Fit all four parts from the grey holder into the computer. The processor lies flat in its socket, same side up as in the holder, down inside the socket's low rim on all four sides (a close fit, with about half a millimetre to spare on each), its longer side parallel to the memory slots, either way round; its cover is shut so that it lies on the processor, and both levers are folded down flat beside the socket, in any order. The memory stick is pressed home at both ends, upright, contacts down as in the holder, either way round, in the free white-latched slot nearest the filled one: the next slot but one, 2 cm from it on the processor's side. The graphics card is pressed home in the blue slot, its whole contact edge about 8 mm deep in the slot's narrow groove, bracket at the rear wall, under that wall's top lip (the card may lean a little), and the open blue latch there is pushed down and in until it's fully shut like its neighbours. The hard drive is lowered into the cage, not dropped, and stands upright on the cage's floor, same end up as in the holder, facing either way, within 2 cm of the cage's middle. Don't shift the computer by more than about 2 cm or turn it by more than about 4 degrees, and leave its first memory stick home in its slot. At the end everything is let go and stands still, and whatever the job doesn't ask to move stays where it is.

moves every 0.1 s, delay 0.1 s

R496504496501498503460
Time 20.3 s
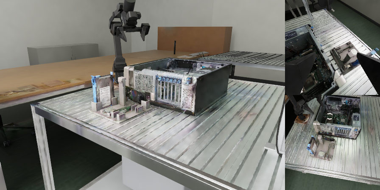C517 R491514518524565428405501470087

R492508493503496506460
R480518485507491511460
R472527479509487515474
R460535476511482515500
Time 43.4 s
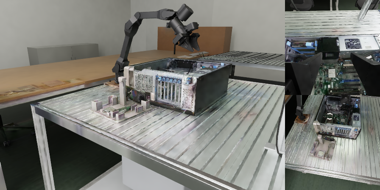C517 R566527520550571451431500428059

R451500454500514500500
R448501455500514500500
R446502459500514500500
R444501461500515500500
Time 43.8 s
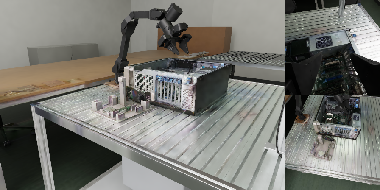C517 R546529502540572444418500442059

R442503463500514501500
R441503465501514501500
R441508468503513502500
R441510469504513502500
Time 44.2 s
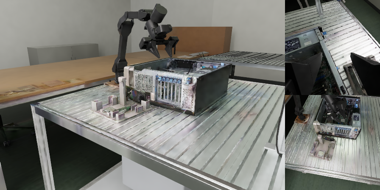C517 R522531488527574439409500459059

R441514471505512503500
R441517472507511504500
R441519475509510503500
R440521478510510503500
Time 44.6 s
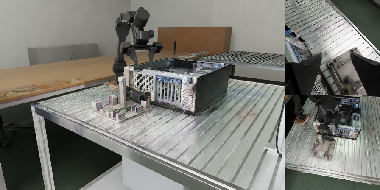C517 R499538477514581443403499474059

R439522482510510502500
R439523485510509502500
R446520490508508501500
R452517493507507501500
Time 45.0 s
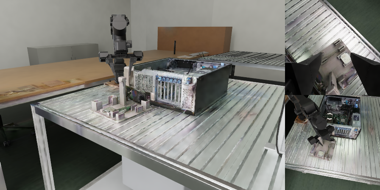C517 R475548471506589454401499487059

R467511496505505500500
R478505498503503500500
R491500499
R496499500
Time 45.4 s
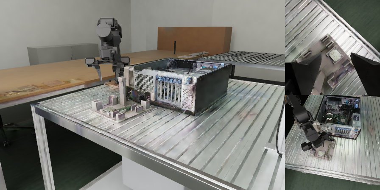C517 R463553470503592460400500493059

R499497500
R499498499
R498497499
R499497499
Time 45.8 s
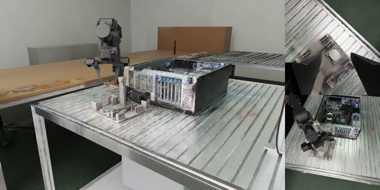C517 R463553470503592460400500493059

R499498500
hold
hold
hold
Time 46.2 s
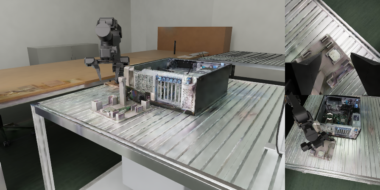C517 R463553470503592460400500493059

hold
R500505501501501500500
R500511502501502500500
R500524503501503500500
R499534503501503500500
R500540502
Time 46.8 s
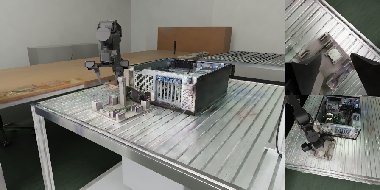C517 R462559471502592461400500495059

R500540500
R500539500
R500539500
R500529501
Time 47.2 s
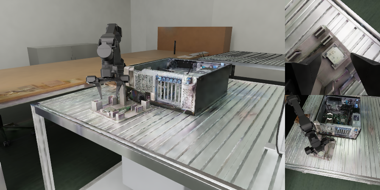C517 R462575471502592461400500496059

R500520500
R500508500
R500503500
hold
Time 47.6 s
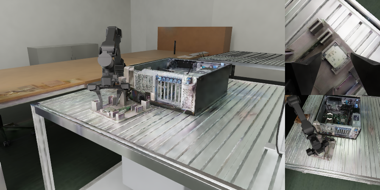C517 R462582472502592461400500496059

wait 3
R500502500
R500505500499500500500
R500508500498500500500
R501508500
R501506501
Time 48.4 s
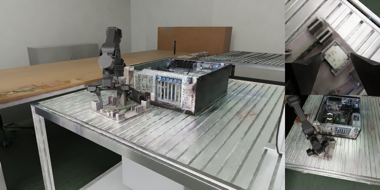C517 R462584472502592460400500496059

R501505500
R501503500
hold
hold
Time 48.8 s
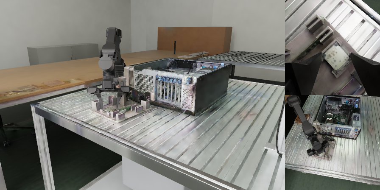C517 R463585472502591460400500496059

hold
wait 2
R500500500499500500488
R500500500499500500488
R499501500500500500495
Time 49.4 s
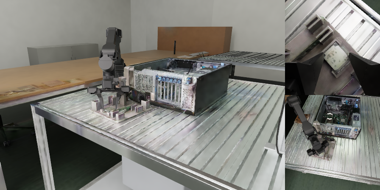C517 R462585472502591459400500496052

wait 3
R501500500500500500506
R500501500
hold
hold
R500496500
R500493499
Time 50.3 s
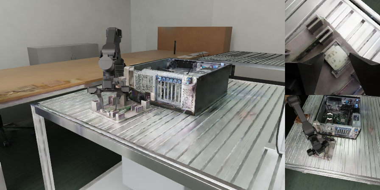C517 R462585472502591459400500496051

R500484499
R500476498501499500500
R500465499
R500457500
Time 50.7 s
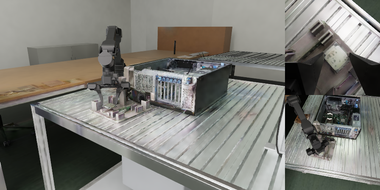C517 R463579471502592461400500496051

R500447500
R500439500
R498444504
R495453508
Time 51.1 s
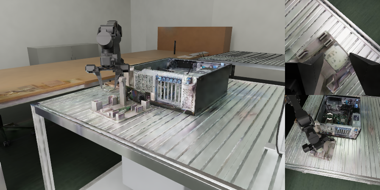C517 R462558471502592461400500496051

R488470526
R481482541
R472500549499501500500
R467510549
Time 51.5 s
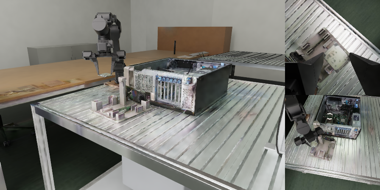C517 R457547483502592461400500496051

R460522543
R456529538
R457534536
R461536537
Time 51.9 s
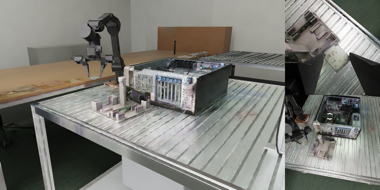C517 R441556500502592460400501497051

R473544532
R481552528
R492552517
R497546509499499500500
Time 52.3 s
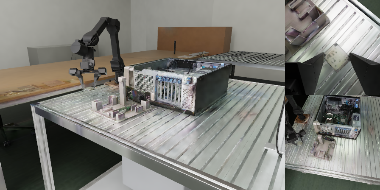C517 R431574513502591460400501497051

R500532503
R500521501
R500513500
R500510500
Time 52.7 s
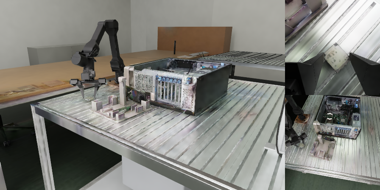C517 R430587515502591459400501496051

R500504499499500501514
R501501500499500500513
R500500500500500500508
R500499499
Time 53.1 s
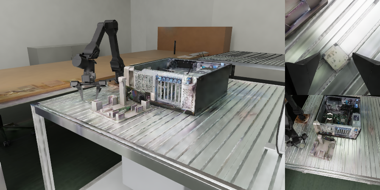C517 R430589515502591458400501496065

hold
hold
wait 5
R500496501501502500500
R500492501502504499500
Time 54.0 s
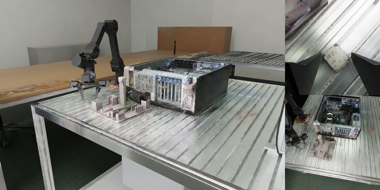C517 R430588515502591459400501496062

R499493501507515497500
R499497502512524495500
R499499503518535494500
R499499504521540492500
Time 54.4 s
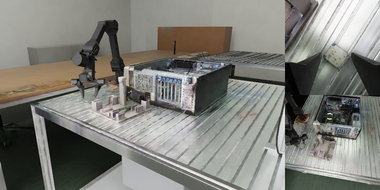C517 R430586515498595470402504521062

R500499503519537493500
R500499503516532494500
R499499501511522496500
R499499501507514497500
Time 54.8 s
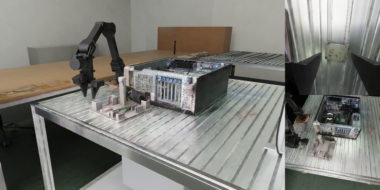C517 R430586516499600496424502565062

R500500501503506499500
hold
hold
hold
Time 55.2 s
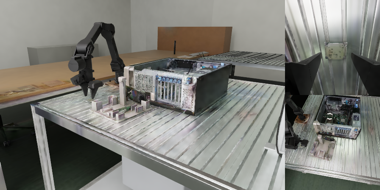C517 R430586517500600501430500571062

hold
R501505500
R500508499
R501511500
R501511500
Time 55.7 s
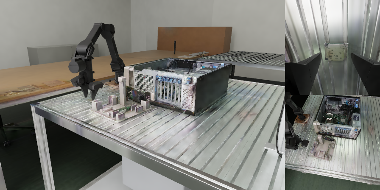C517 R430588517500600501430500571062

R500507500500500500481
R500502500500500500481
R500500500500500500491
hold
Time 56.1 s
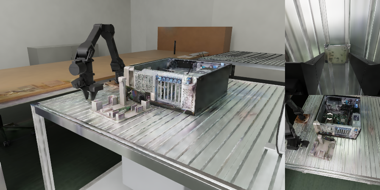C517 R431590516500600501429500571047

hold
hold
R500500500500500500507
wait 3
R500493500
R500488500
R501474500
R502464501
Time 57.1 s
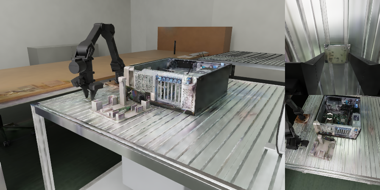C517 R431587517500600501429500571047

R505452502
R507446503
R518444499499495500500
R527444496498489501500
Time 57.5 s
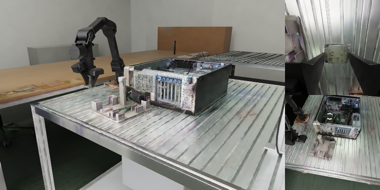C517 R433568517500600501429500570047

R540452493496481502500
R548459491495476503500
R554466493495474502500
R556468495494473502500
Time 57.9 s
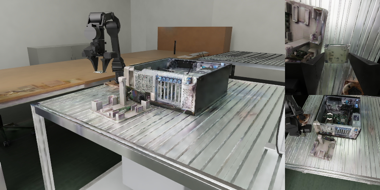C517 R450549514499600496413501549047

R558471501494472502500
R559473505494471502500
R560480512496470502500
R561485517498470501500
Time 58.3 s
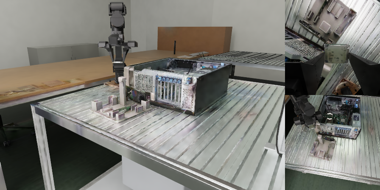C517 R473538514500599487401501511047

R560495523501470501500
R558500527502470501500
R555505533502469502500
R554506537502469502500
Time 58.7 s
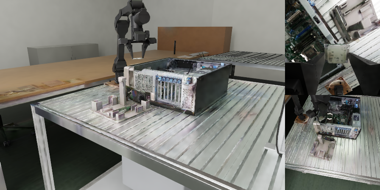C517 R497536524503599489405500470047

R550511540503469502500
R546515542504469502500
R536531536505476503500
R529544529505482505500
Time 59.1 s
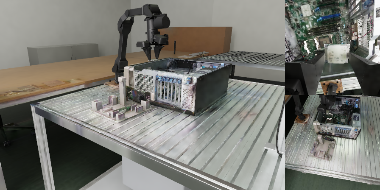C517 R517542539504600495426500433047

R517551518503489504500
R510550510502493503500
R503547503
R501544501
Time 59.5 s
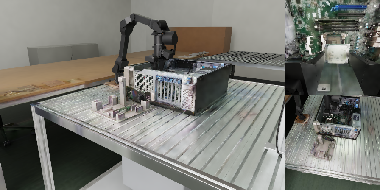C517 R523561546500600500436500423047

R500532500
R500521500
R501508499
R500503500
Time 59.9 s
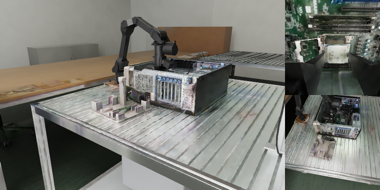C517 R523573546499600501437500423047

hold
hold
R500506500500500498500
R501512500
R501518500500500497500
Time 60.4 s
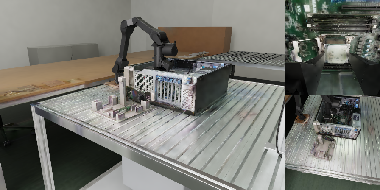C517 R523574546500600500437500423047

R501521500501500496500
R500518500501500496500
R500512500
R499507500
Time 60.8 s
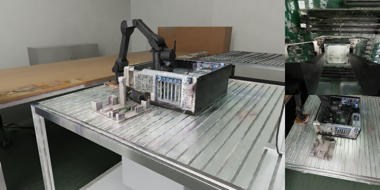C517 R523581546505600501437504423047

R499504500
R498502500
R498502500
R498502500
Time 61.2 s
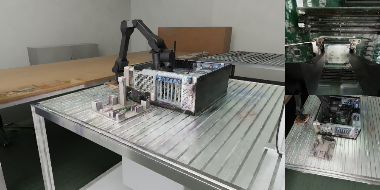C517 R523582546506600501437504423047

R498502501500500502500
R498502501500500503500
R499503500500500504500
R499503500500500503500
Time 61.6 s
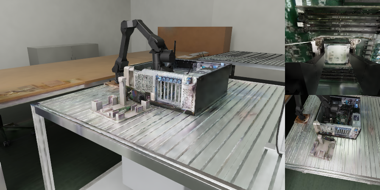C517 R523583546504600500437503422047

R500502500500500503500
R500502500
R500502500500500503500
R500502500
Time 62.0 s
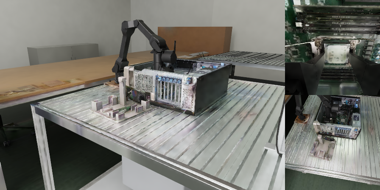C517 R523583546501600500437501422047

hold
R499502501
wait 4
R499502501
R499500501
R499497500
R501497501501500497500
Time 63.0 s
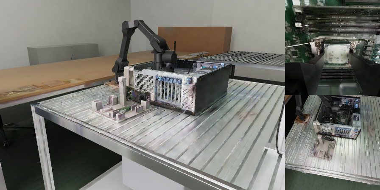C517 R523583546500600500437500422047

R503497501500500492500
R502498501500500494500
hold
hold
